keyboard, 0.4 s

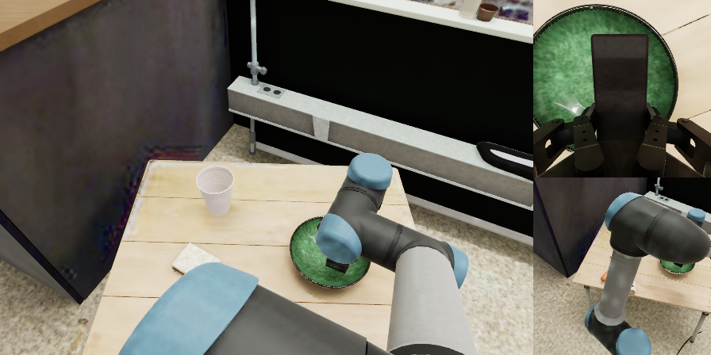R 194 738 415, 0 100 0, 91 0 -41, 48. Camera 822, 2 75 66, 100 -2 0

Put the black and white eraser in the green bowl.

> d1 f20 w1 x40
